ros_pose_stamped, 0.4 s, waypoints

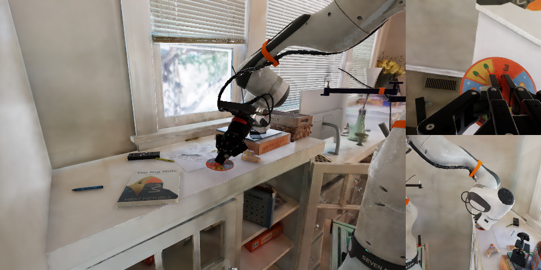R 434 -7 61, 20 69 -70, 97 -25 3, 12. Camera 136 528 332, 54 -79 -29, -83 -56 -2
pose: {position: {x: 0.4336, y: -0.0071, z: 0.0611}, orientation: {x: -0.725, y: -0.570, z: -0.315, w: 0.226}}
gripper: {position: 0.0122}

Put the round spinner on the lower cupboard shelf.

pose: {position: {x: 0.4275, y: -0.0071, z: 0.0750}, orientation: {x: -0.729, y: -0.566, z: -0.305, w: 0.235}}
gripper: {position: 0.0000}
